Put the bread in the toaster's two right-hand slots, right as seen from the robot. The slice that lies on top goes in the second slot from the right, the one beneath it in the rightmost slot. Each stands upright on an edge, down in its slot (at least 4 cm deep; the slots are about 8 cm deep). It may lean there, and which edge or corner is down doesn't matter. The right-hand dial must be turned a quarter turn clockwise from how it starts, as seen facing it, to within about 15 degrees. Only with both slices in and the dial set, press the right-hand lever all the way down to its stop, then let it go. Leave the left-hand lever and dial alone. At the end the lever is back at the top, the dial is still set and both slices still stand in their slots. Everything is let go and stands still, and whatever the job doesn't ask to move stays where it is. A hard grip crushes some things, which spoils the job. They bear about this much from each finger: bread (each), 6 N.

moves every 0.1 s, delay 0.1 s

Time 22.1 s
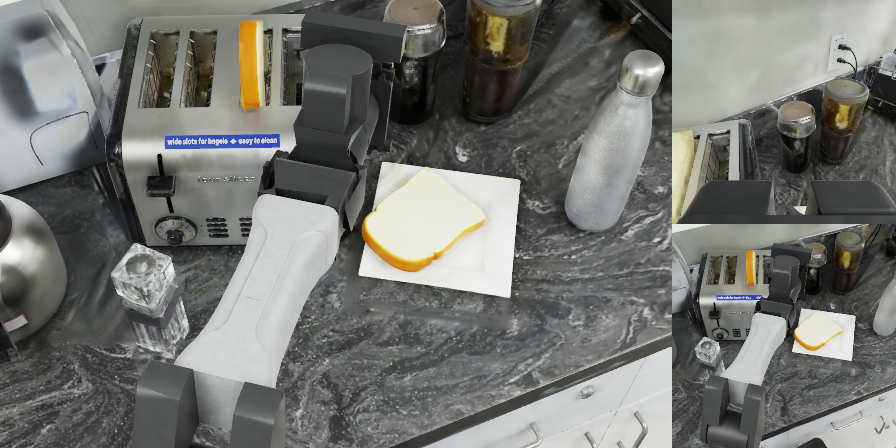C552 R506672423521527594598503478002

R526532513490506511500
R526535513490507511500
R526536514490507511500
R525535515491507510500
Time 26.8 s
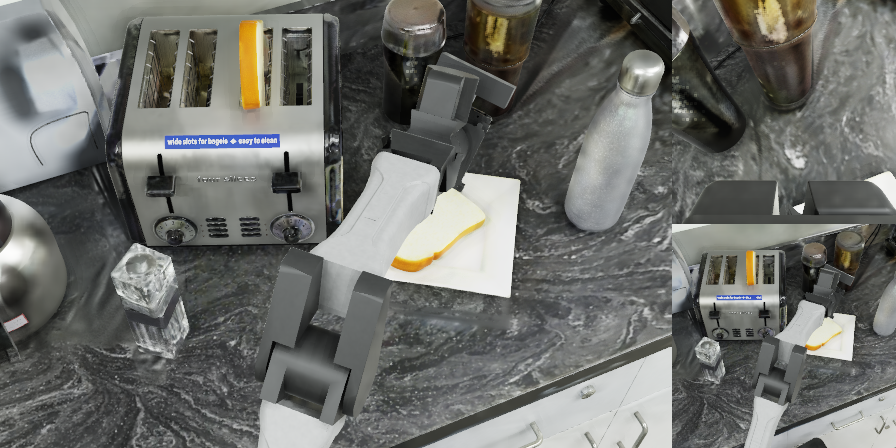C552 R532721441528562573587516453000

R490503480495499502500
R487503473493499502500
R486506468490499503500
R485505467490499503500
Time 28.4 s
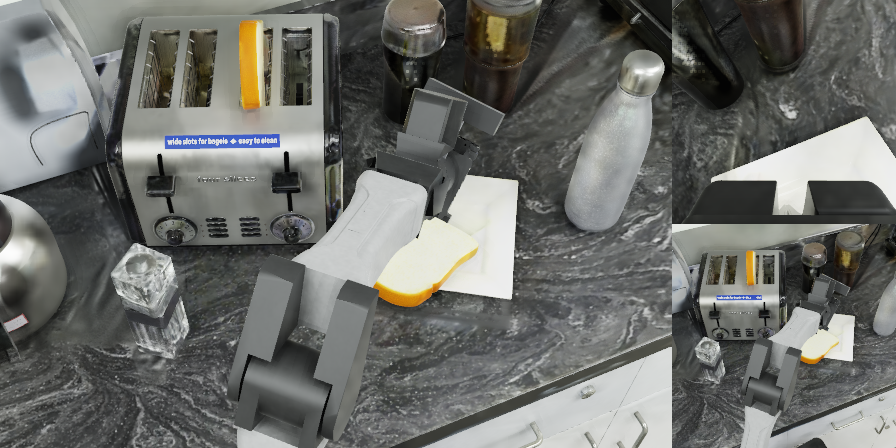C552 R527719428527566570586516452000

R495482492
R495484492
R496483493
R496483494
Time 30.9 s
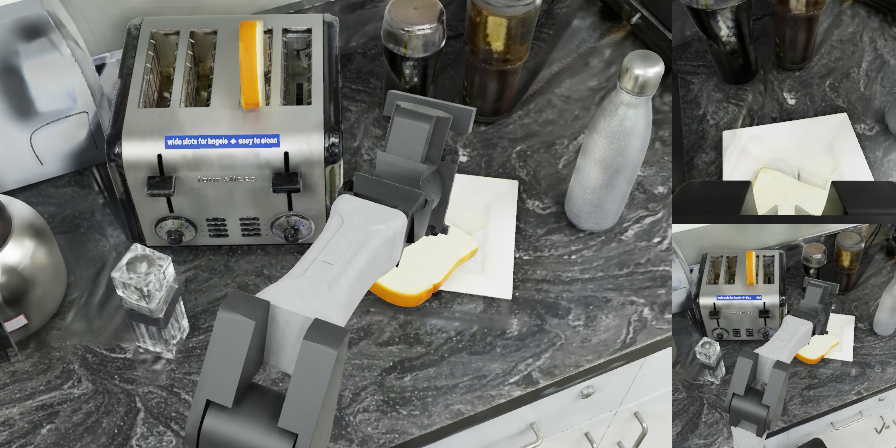C552 R524710414528563573595495468015

R504472491511481476500
R503471493511480476508
R505468492512480476500
R507465493513480475507
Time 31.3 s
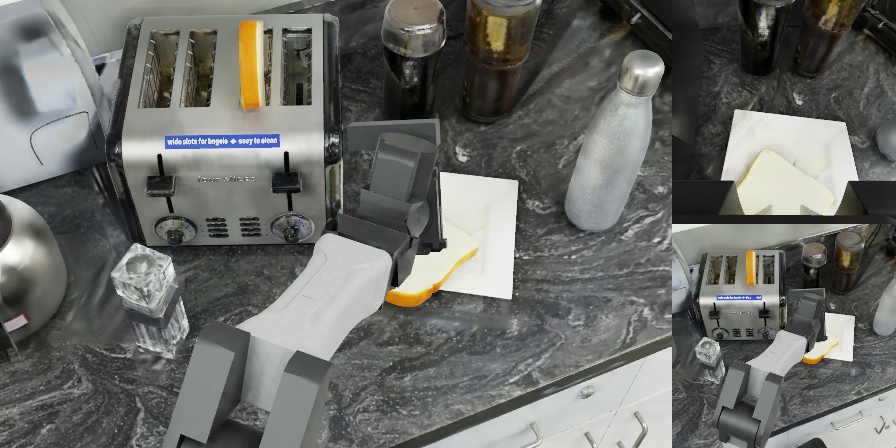C552 R523709408525557579596477486025

R506465492513480475500
R504467493513480475508
R503468493513480475505
R502470493512480475506
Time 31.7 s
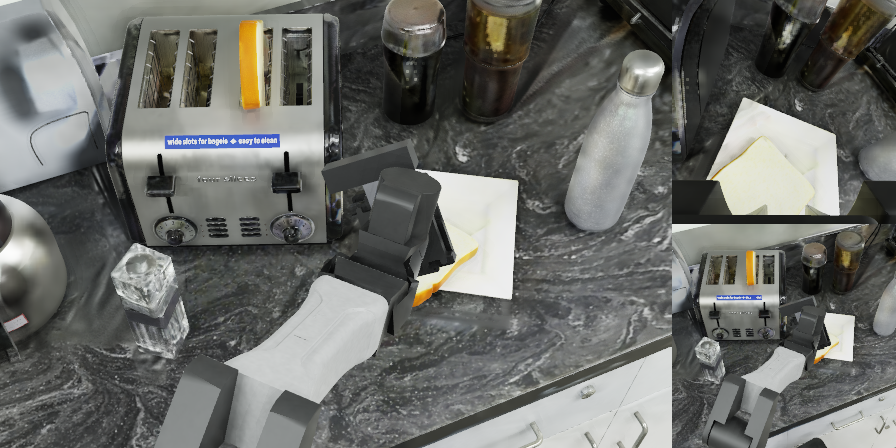C552 R524707402521549585591458502034

R502471492512480475500
R501471492512480475500
R500472492512479475500
R499473492512479475500
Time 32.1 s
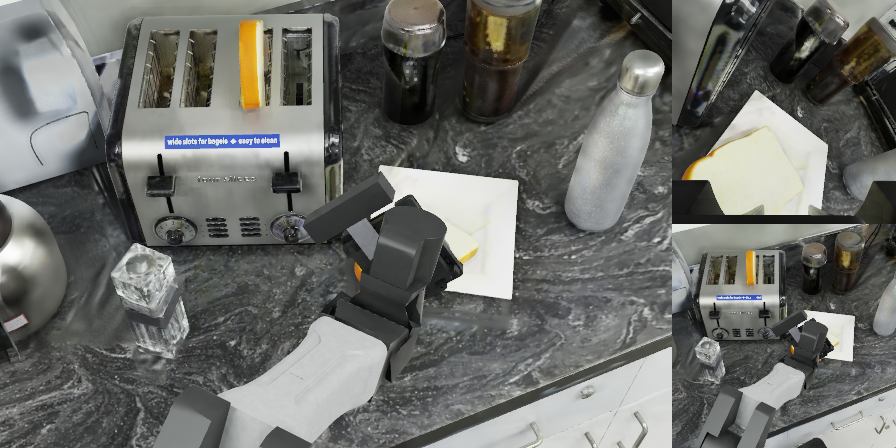C552 R524706397514542589579440516038

R498473493511479475500
R496475493511479474505
R495476493511479474505
R495478492511479474500
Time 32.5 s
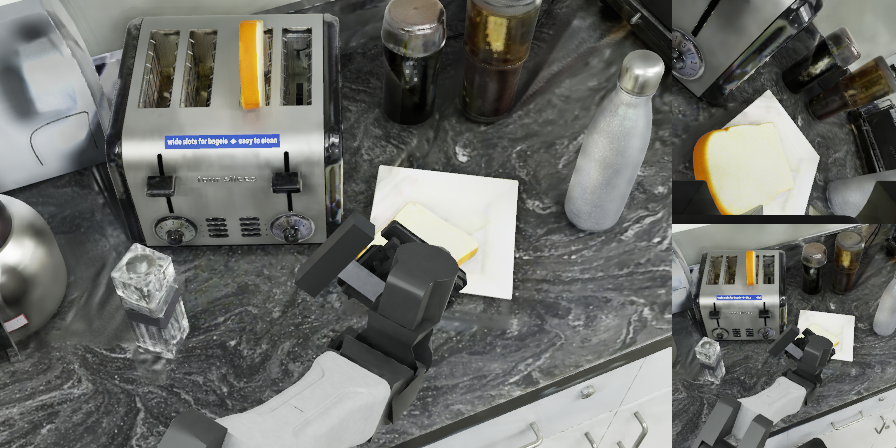C552 R524705392506537593561426526041

R495478491511479474500
R495479491511479474500
R493479492511479474500
R492481492511479474500
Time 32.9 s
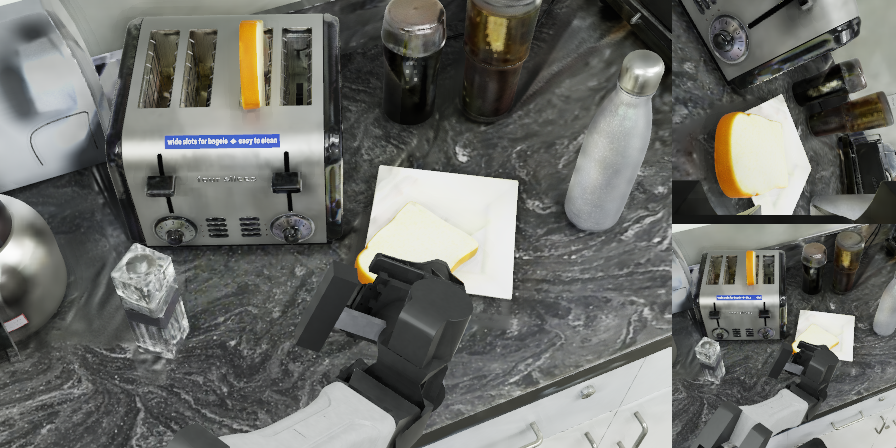C552 R524705388496534594540414533043

R491482492510479474500
R491485492510479475500
R491487492509479475500
R491493493507484481500
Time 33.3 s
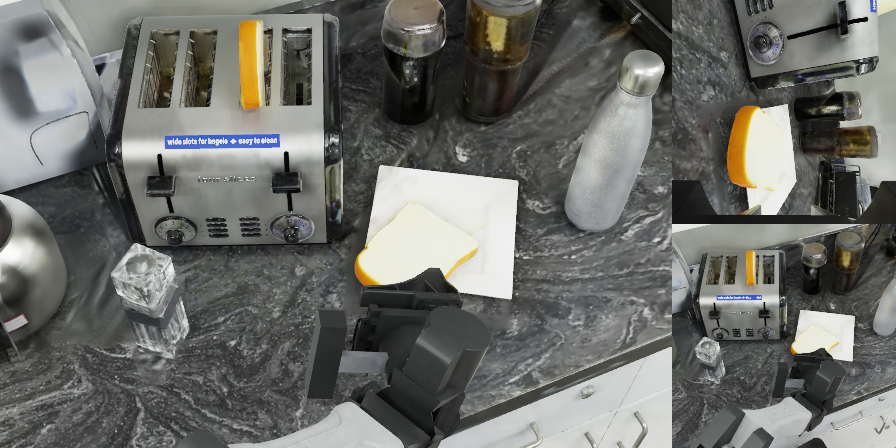C552 R523705385488532594517407534043

R491499495505488488500
R492503497504491493500
R495504498503493495500
R498505499503495496500
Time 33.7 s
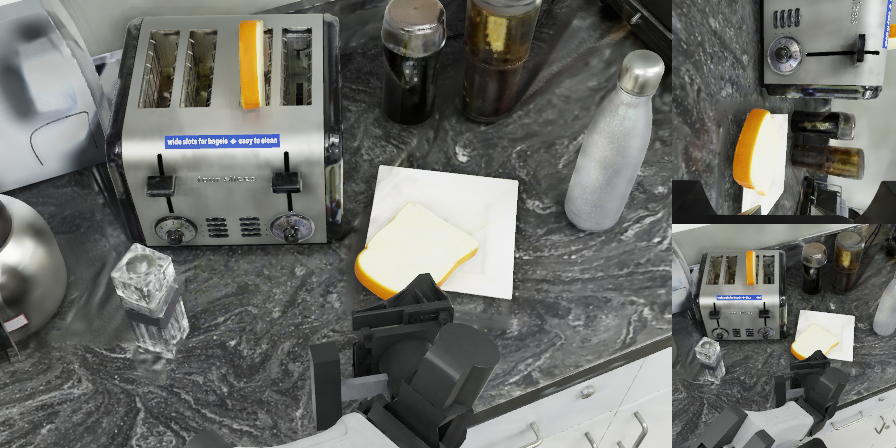C552 R521705383481531593498405531043

R499507500502496497500
R499505501502497498500
R501500501503498498500
R501496502504498498500
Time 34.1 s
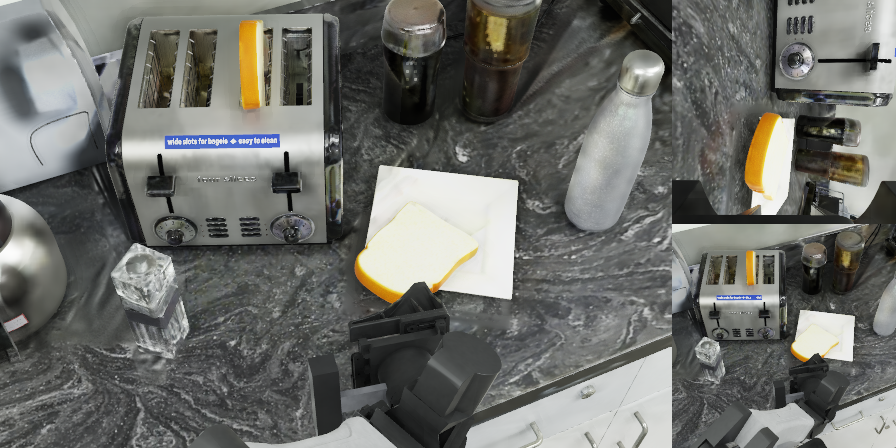C552 R520708382479532592496405532043

R502495502504498498500
R502495502503498498500
R502496502503498499500
R501496502
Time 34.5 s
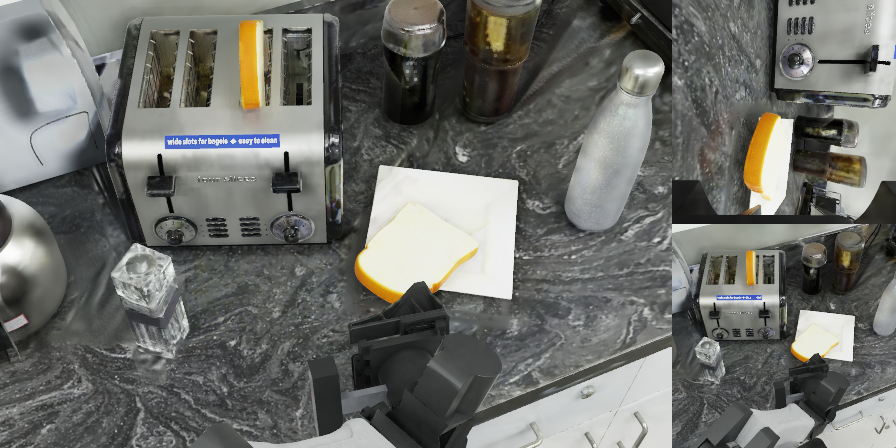C552 R520708382478531593494405530043

R501496502
R501496501
R501497501
R501498501
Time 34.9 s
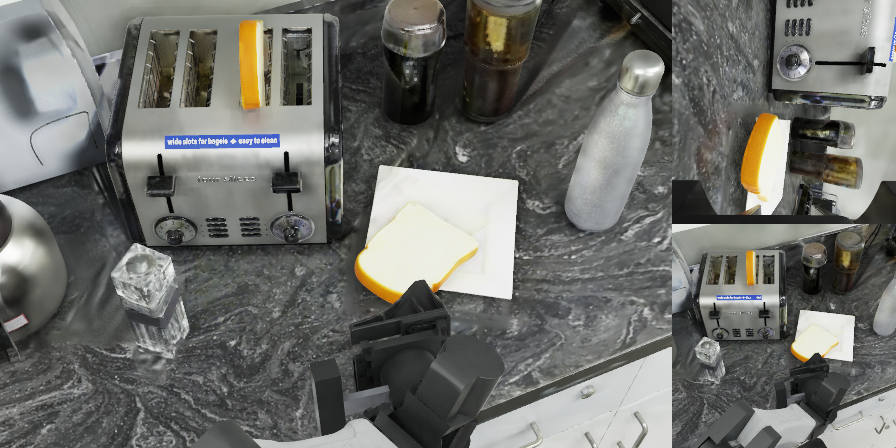C552 R521707383477529593494404529043

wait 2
R500504502499501500500
R499508503499502500500
R497518506498504499500
R496527507497506499500
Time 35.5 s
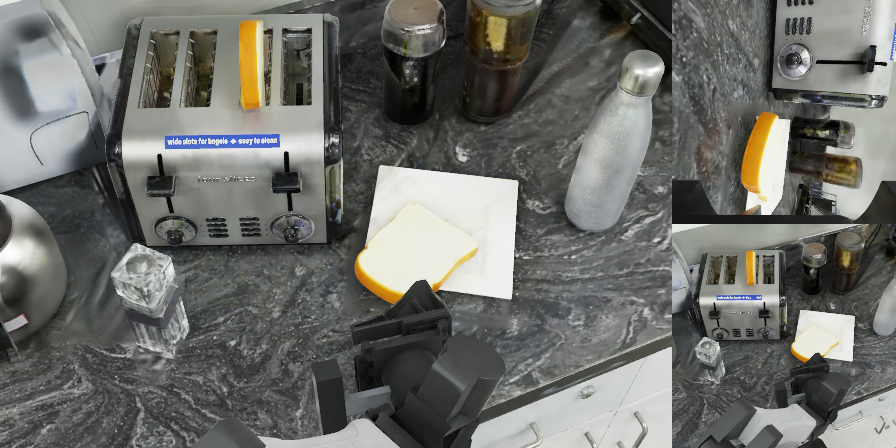C552 R521707383478529593493404528043

R494535508495507500500
R495536508495508500500
R499525512497508499500
R500515515498507499500
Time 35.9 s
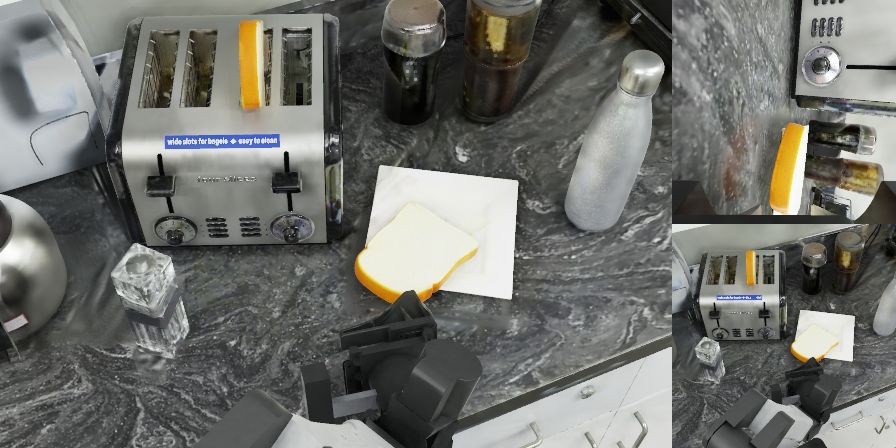C552 R518718386479533592494406532043

R501506517499506499500
R502500517500505499500
R502499517500505500500
R503499513499505500500
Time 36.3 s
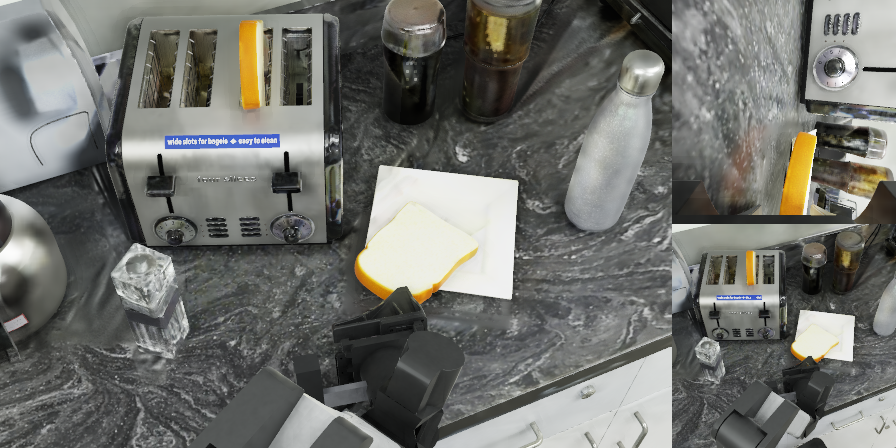C552 R517721390481533592493406533042

R503499511499504500500
R503499511499504500500
R502499513499504500500
R501499513499503501500
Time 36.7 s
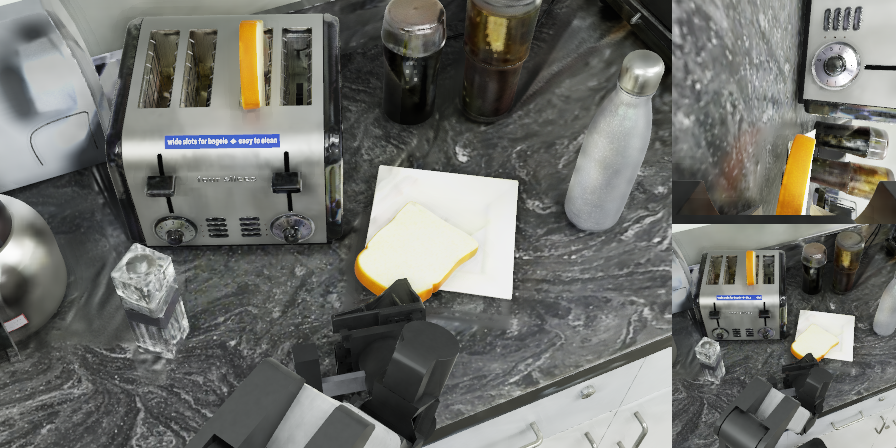C552 R517721393482534592493406533042

R501499513499503501500
R502500510499503501500
R502499508499503500500
R502499505499503500500
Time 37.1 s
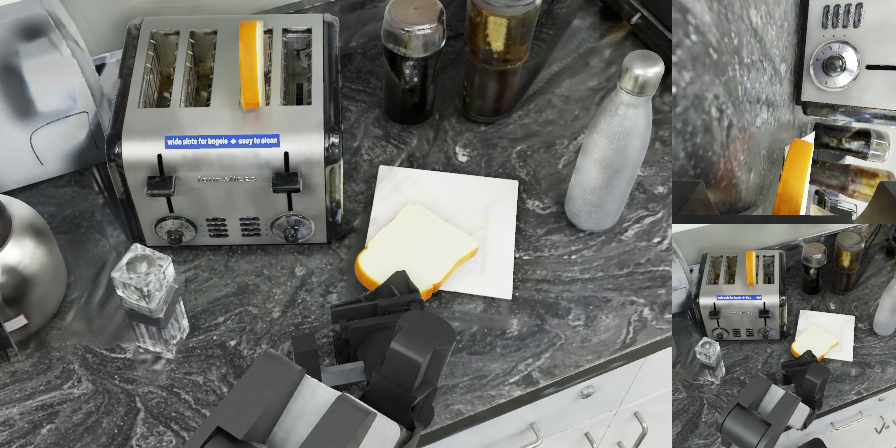C552 R517721395482534592494406533042

R502499505499503500500
R502499504499503500500
R502499504499503501500
R502500504
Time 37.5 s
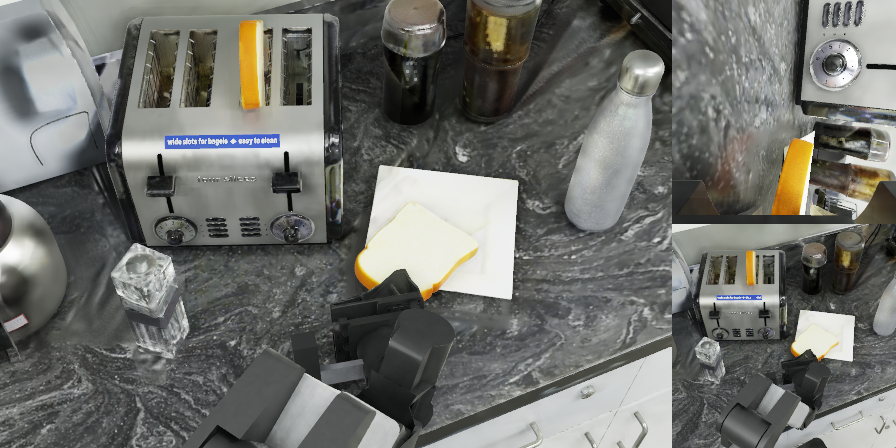C552 R517721396483534593494406533042

R502501502
R501502500
R500502499
R499502499
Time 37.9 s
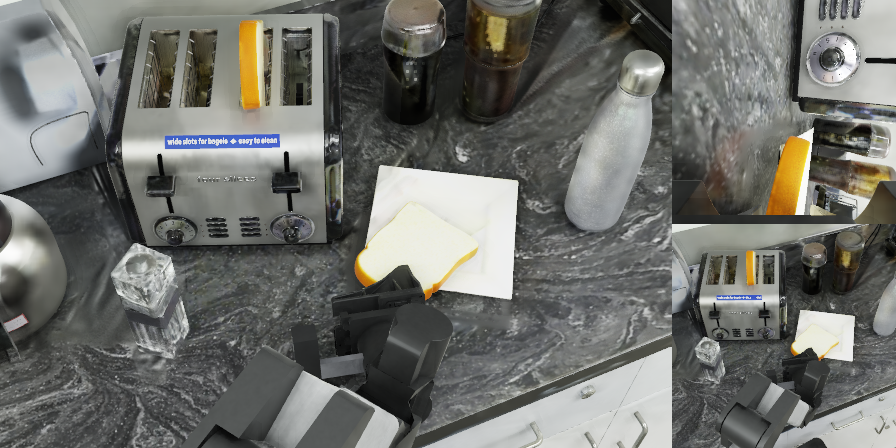C552 R517720397485534593495406533042

R499502499
R499501499
R499501499
R499502499
R498501500
R499501499
R498500501502500500490
R497498502505499501490
R498496502507499501486
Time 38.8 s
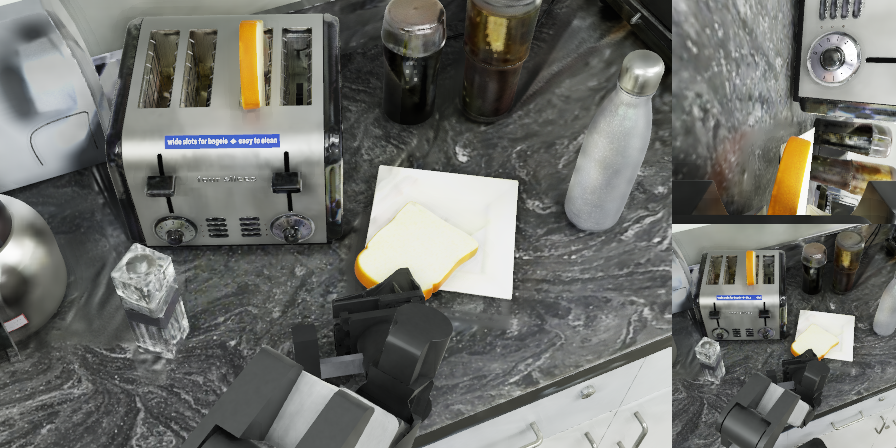C552 R517721397485534593495406534031

R498493501510500501493
R497492499509499500484
R497493498507499500493
R496493498505498500495
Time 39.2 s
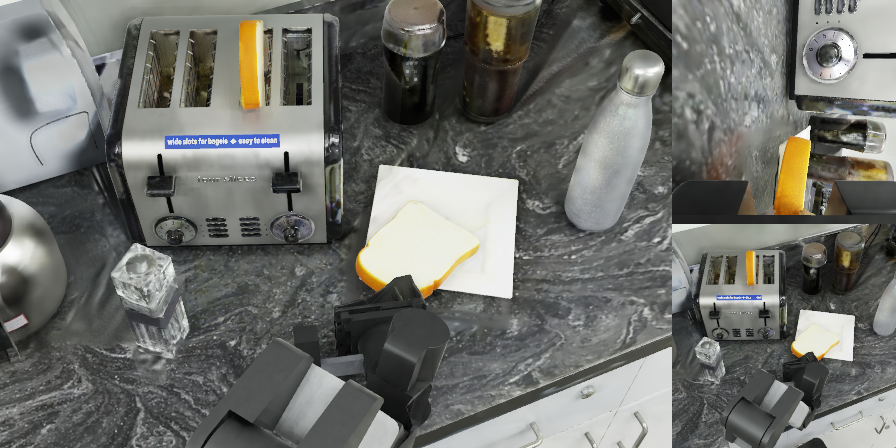C552 R518720398486529595496404528013

R496500496
R495502496
R495502496
R496499495
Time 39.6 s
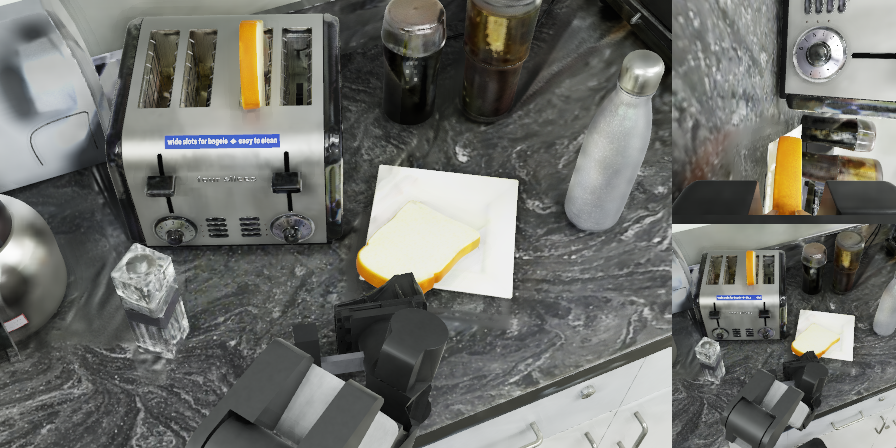C552 R518718398486526595496403526010

R497496496
R497486495
R497477494
R497466492
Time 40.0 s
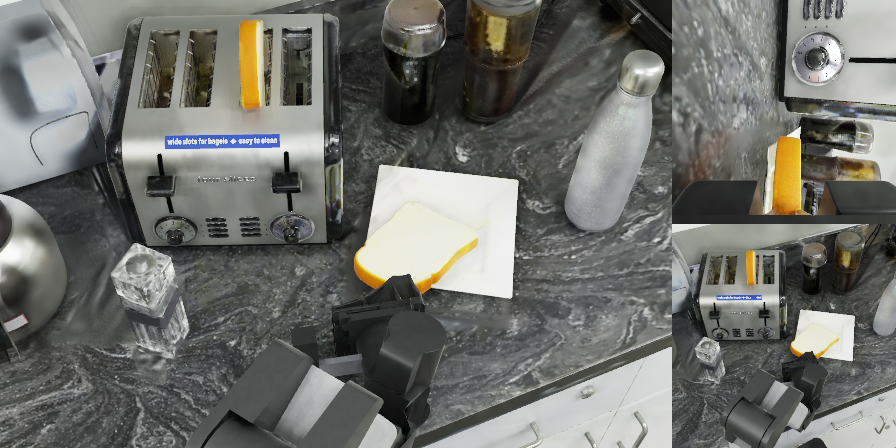C552 R517718398484526595496403525010

R500458492
R502468494
R504480497
R504489500
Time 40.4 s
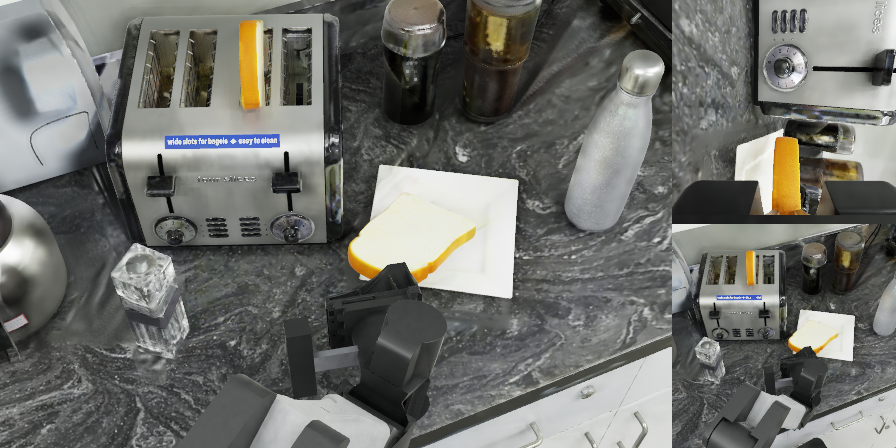C552 R515709395483525595496403525010

R505491500
R505487501
R506485501
R505484502502501497500
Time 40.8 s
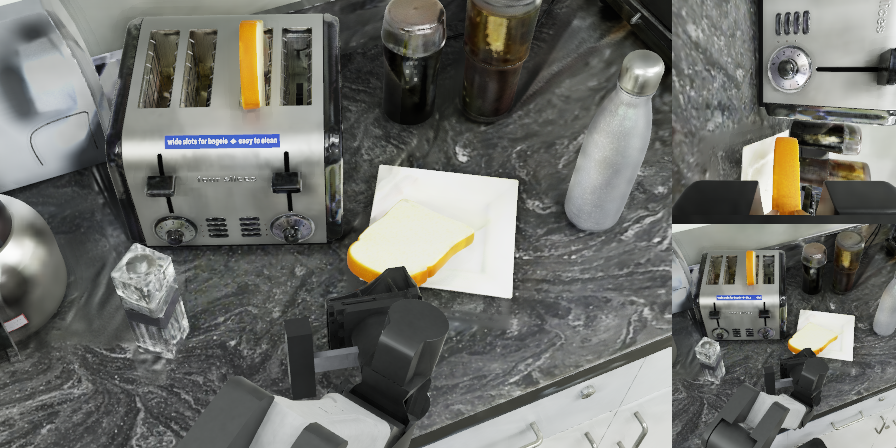C552 R515710395482527595498404528010

R504485502503501497500
R501491501
R501498500
hold
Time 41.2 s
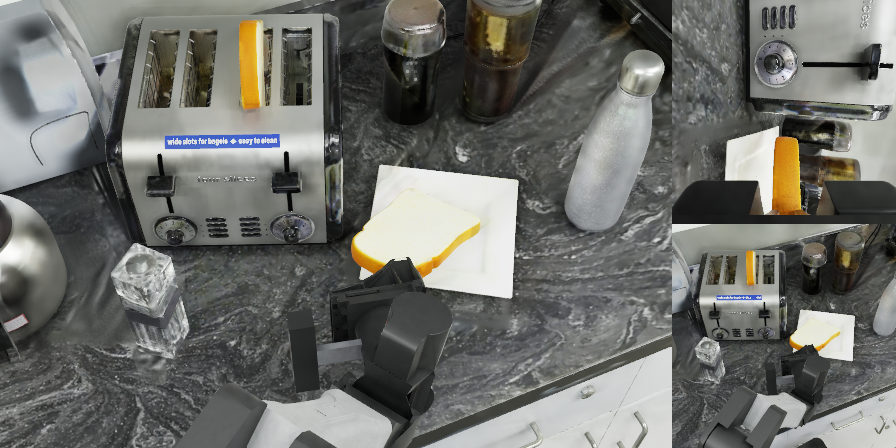C552 R516706395483526595497403526010

hold
R500497499500501502500
R499493498500501504500
R496484495500502511500
R494476493500502517500
R491470491500503523500
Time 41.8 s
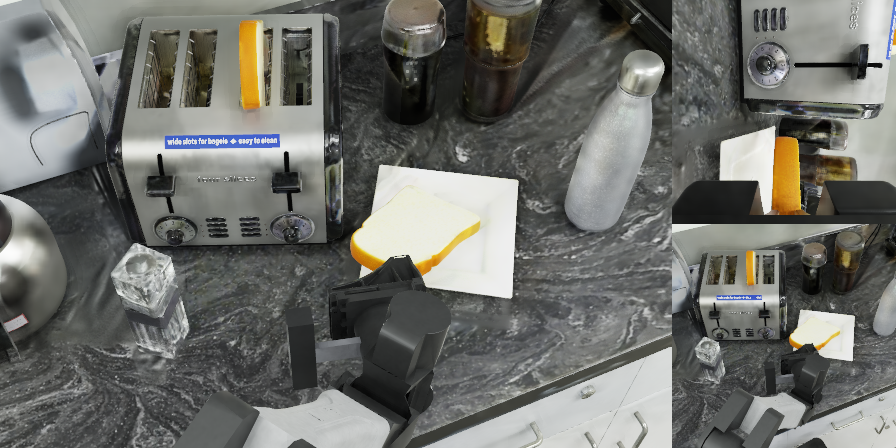C552 R516703395483524596500403525010

R490468491500503526500
R488470491499502529500
R487473492498502531500
R486476494498502532500
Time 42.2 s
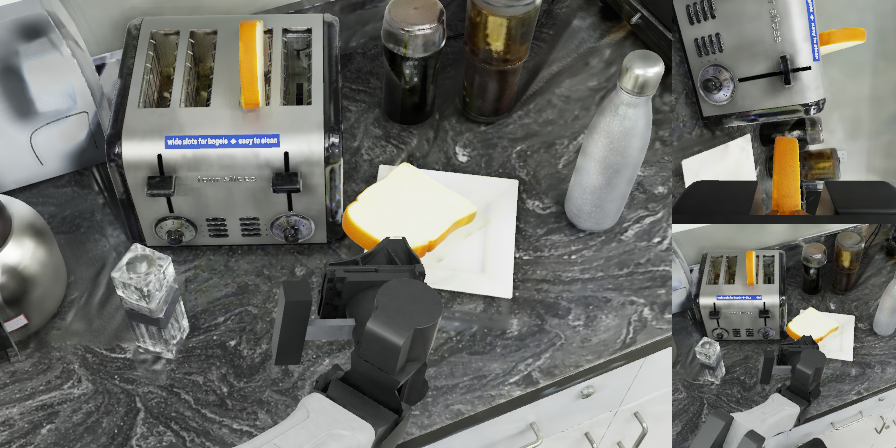C552 R513691392483516597520404519010

R485477494497502532500
R483477496497501532500
R483475497498502532500
R481474499498502532500
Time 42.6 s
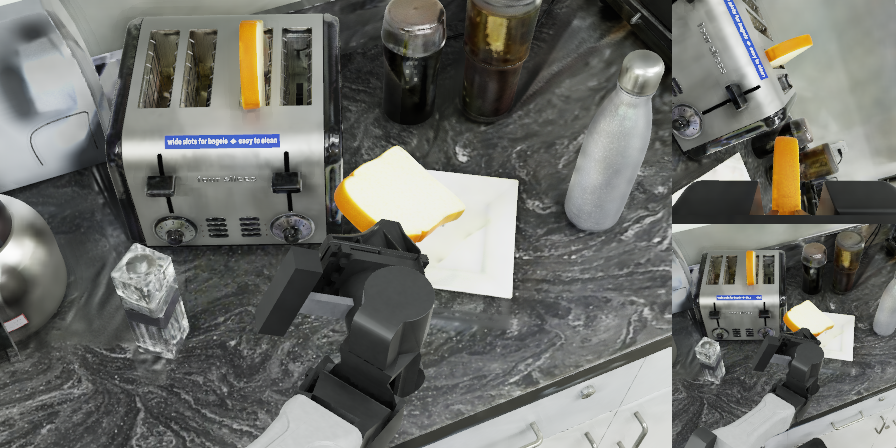C552 R511681390483509598545412516010

R479475500498502532500
R480476501498503532500
R483476502497504532500
R484477503497504532500
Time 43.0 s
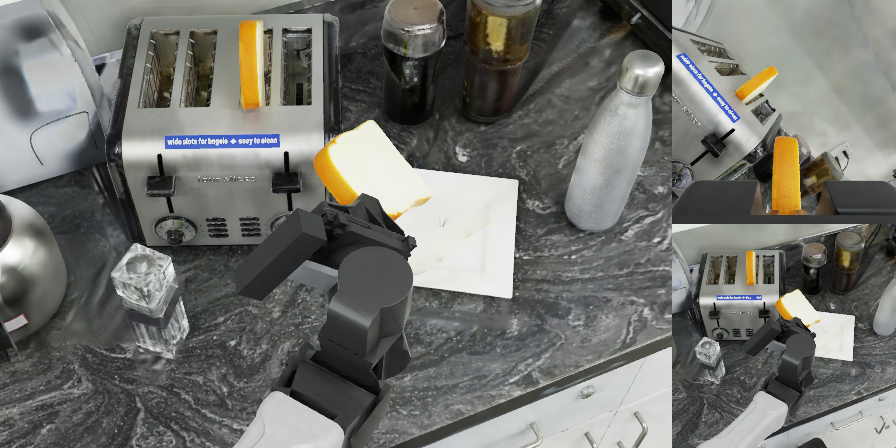C552 R505670390482502598566426514010

R484477504497505532500
R483477505498505532500
R482477506498505532500
R482477507498505532500
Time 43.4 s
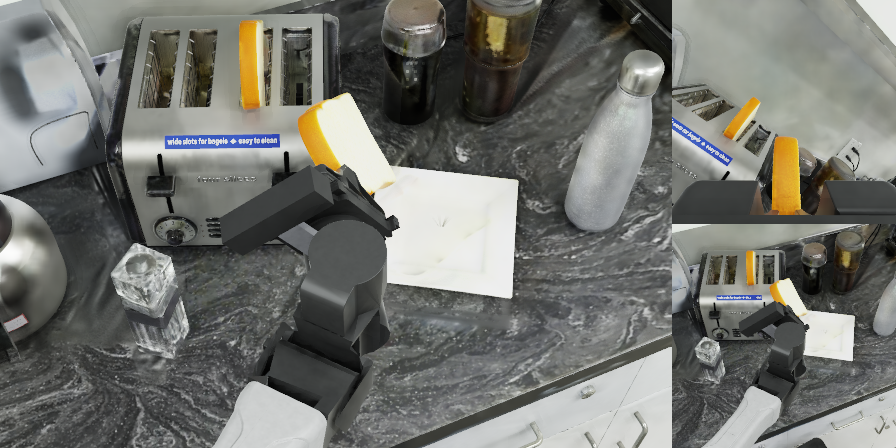C552 R500662391484497599582443512010

R483477508498506532500
R482477509498506531500
R483478510498506531500
R483479511498506531500
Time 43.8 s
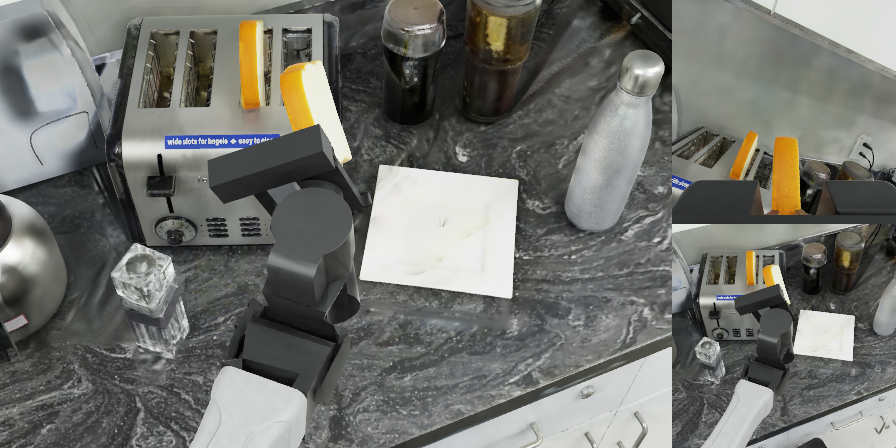C552 R492652394488491599595470508010

R484481512498506531500
R491492511497505524500
R498504510495504516500
R503514510494504511500
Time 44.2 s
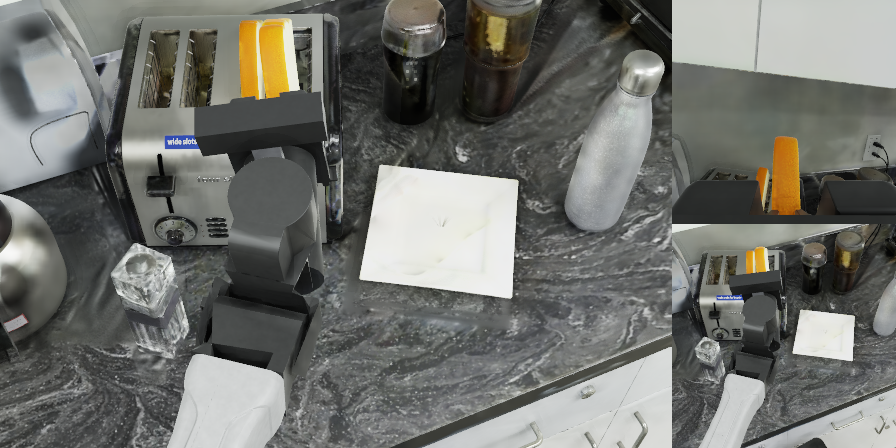C552 R486642395493485599599489506010

R503517509494503508500
R502515509495502506500
R500513508496501505500
R500511507496501503500
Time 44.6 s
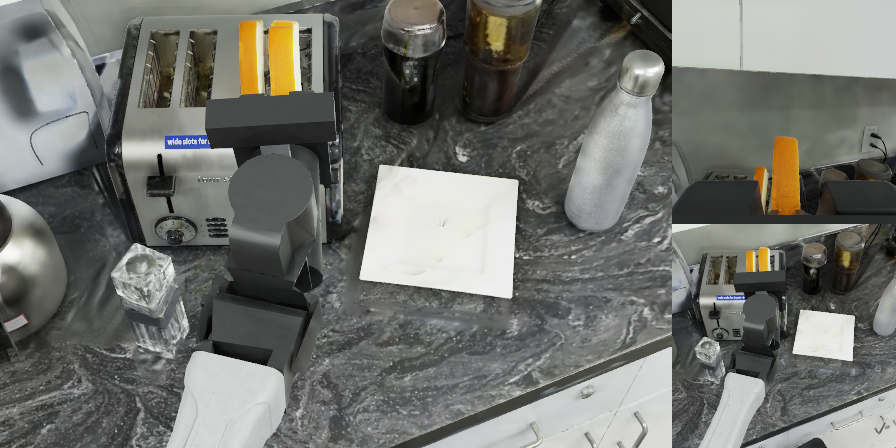C552 R488644396497486599600497503010

R499507504497500502500
R500502501
R500498500
R500496500
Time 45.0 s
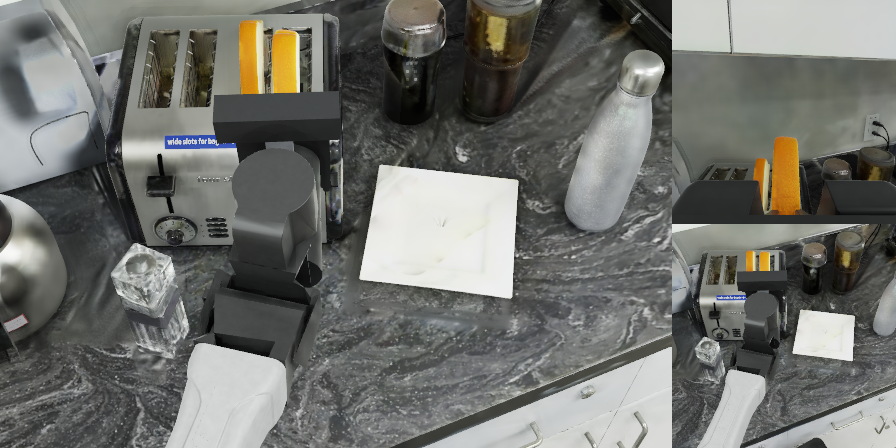C552 R487647398498490599600500502010

R500497500
R500498500
hold
hold
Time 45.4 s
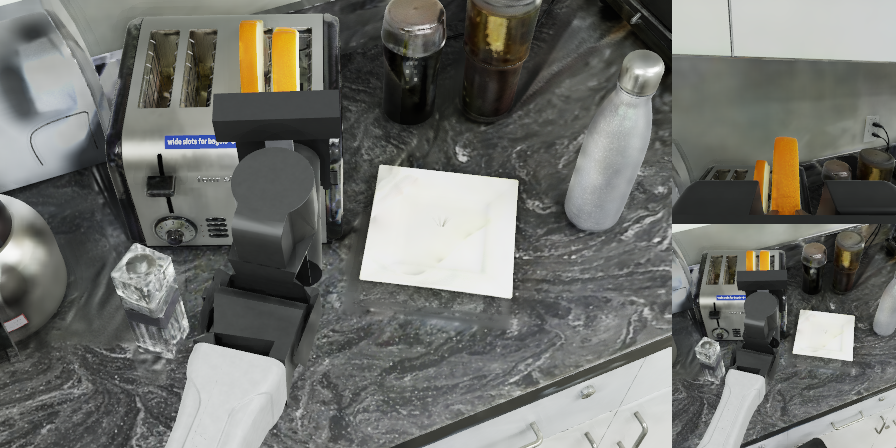C552 R487646398498490599600500502010

R500500506
R499500512
R499501526501500500500
R498502535502501500500
R498500542504501499500
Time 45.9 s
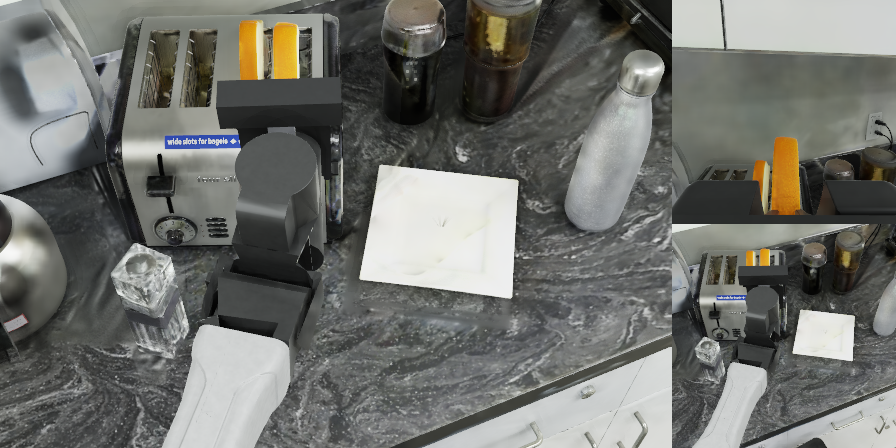C552 R487648403497492600600500503010

R499496543505502499500
R500490529507502499500
R500486528508502498500
R500485531508502498500
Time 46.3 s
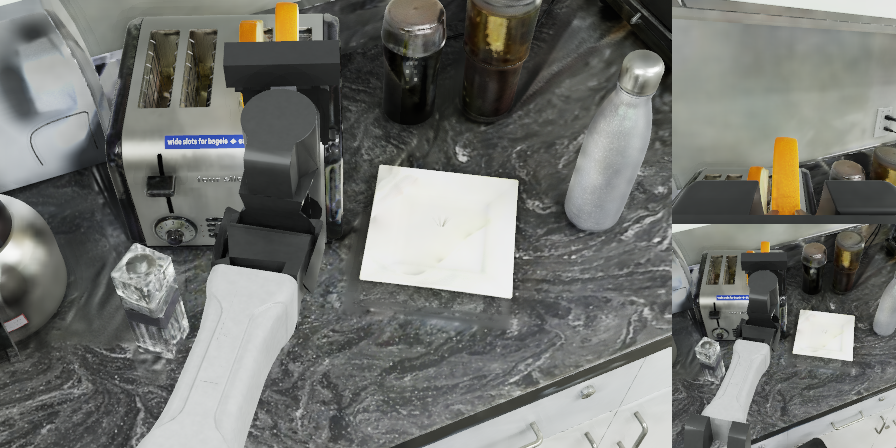C552 R487652416498494600600501503010

R500485526507501498500
R499492530506501499500
R500496532505501499500
R499499534502501499500
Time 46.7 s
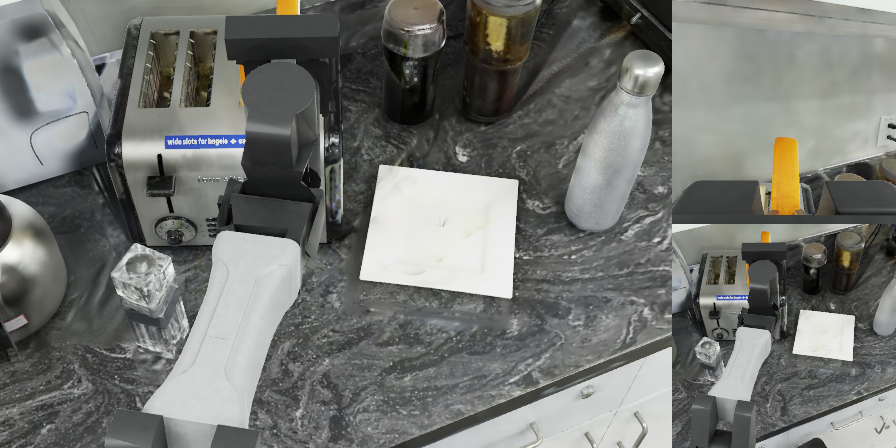C552 R487651423498491600600501502010

R499505529498501498500
R499511517492501498500
R500518510487501498500
R501527504482501498500
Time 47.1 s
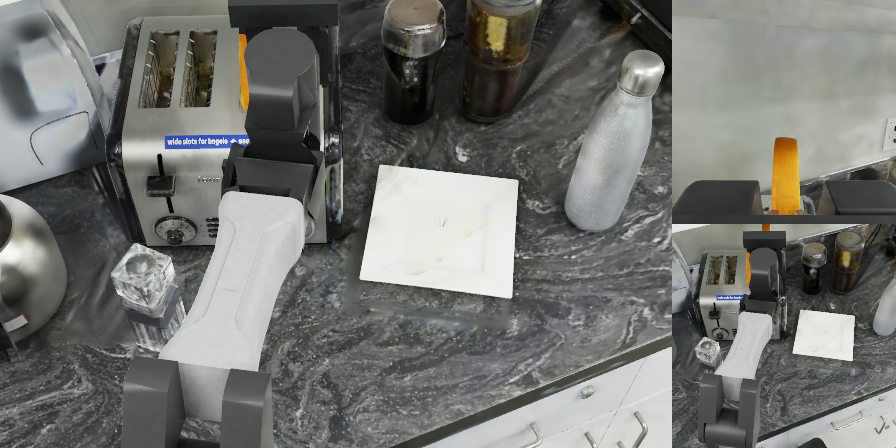C552 R487651434498492600600501502010

R501537501478500498500
R501545500475500499500
R501548500475500499500
R501541499480500499500
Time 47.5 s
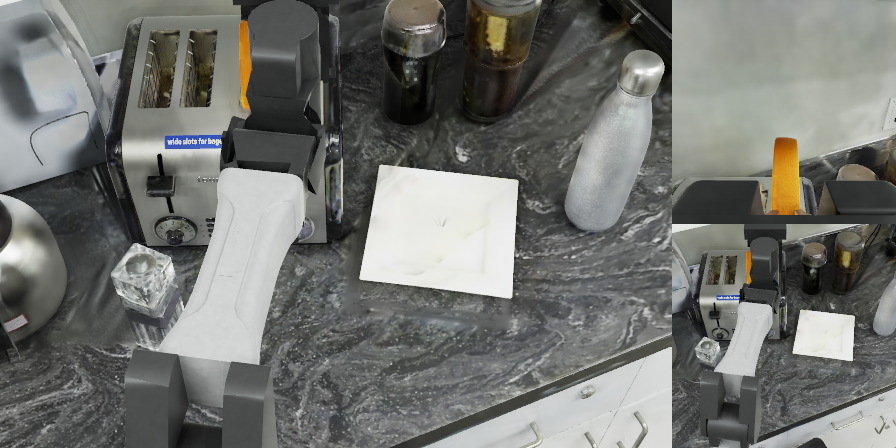C552 R487656435499508600600502501010

R500537500482499499500
R500532502484499499500
R500526505486499498500
R500521502489499498500
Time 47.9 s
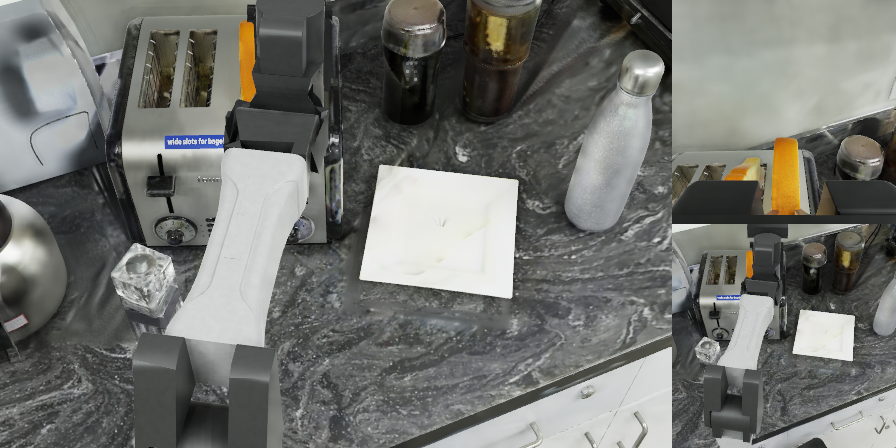C552 R488663436498523597600504501010

R500520501490499498500
R499519501490499499500
R499519504490499499500
R499519504490499499500
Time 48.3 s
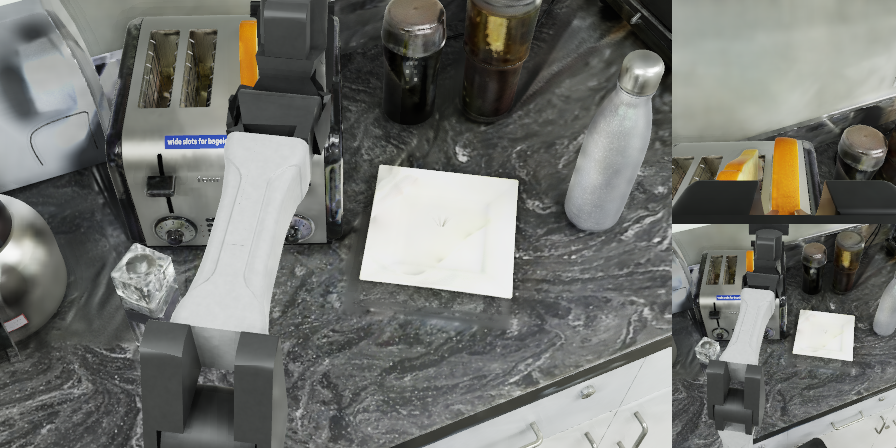C552 R488666437498530595600504501010

R499521503490499498500
R498519501492499498519
R498516499493499498519
R499513498495499498509
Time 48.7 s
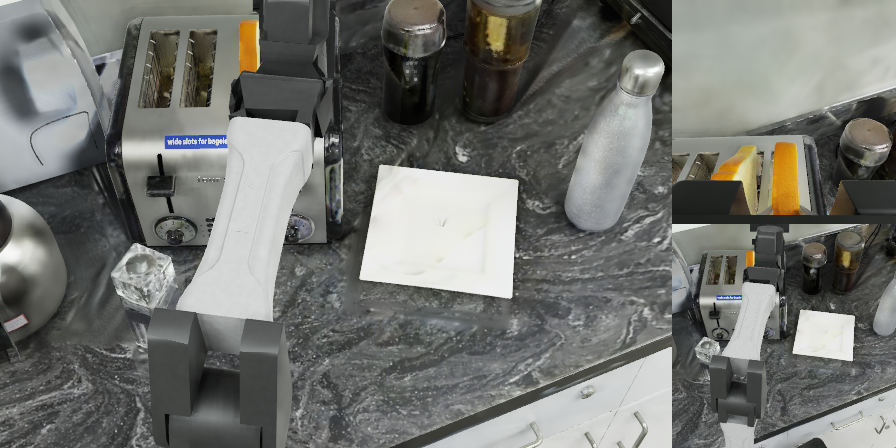C552 R488668439498536593600505501025

R500510499497499498500
R500510500497499498500
R500510500497499498500
R500510500497500499500
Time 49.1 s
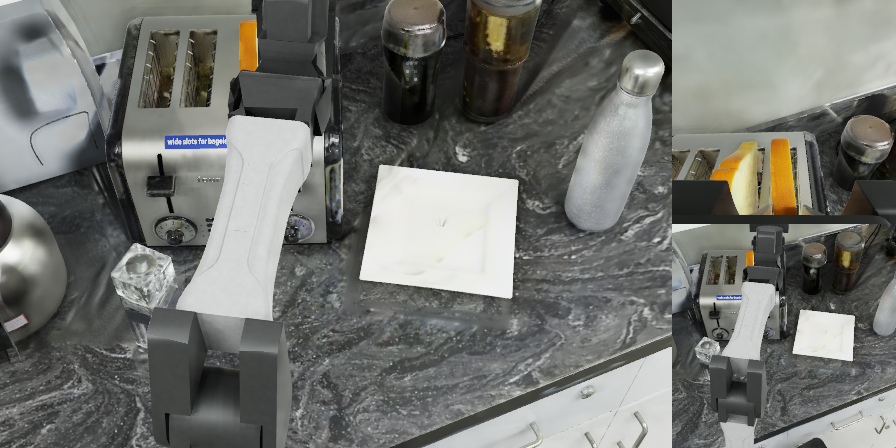C552 R488669438497537593600504501027

R500508500
R500504500
hold
hold
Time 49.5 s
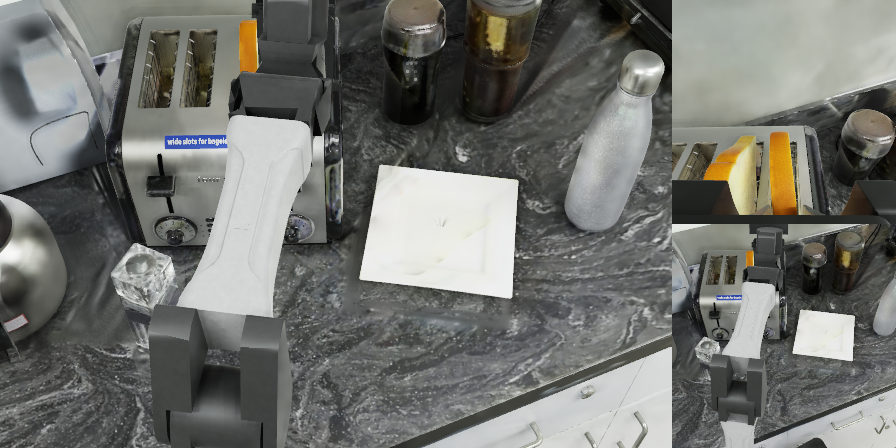C552 R488671438498539592600503501027

hold
R500500495
R500500491
R501501477
R502498464
R503485454504500499500
R504470450508500499500
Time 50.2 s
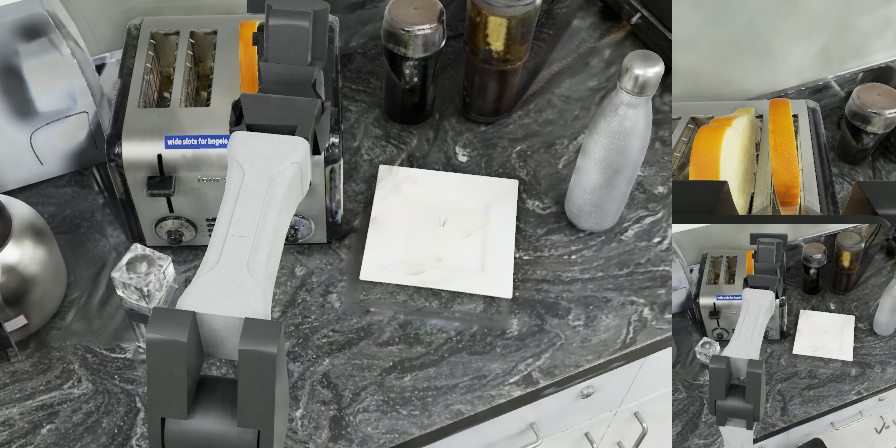C552 R487679432497546589600504501027

R503471461508499500500
R506476464509499499500
R508484463509499498500
R506490469507499498500
